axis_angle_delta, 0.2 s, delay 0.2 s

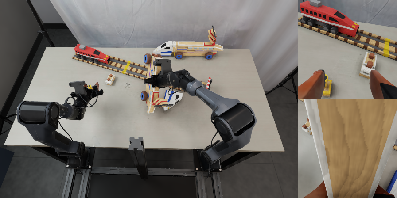R 325 -48 182, 47 43 -77, 27 -90 -33, 31. L 345 287 112, 93 -4 -38, 2 -99 14, 57. Camera -192 -49 903, 50 3 -86, 3 -100 -2

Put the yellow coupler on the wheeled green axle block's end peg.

right rotation: 0.57 -0.70 0.43 0.1; gripper: 1.8
left position: -0.2 2.7 -4.2; rotation: 0.65 0.74 0.16 9.0; gripper: 5.7
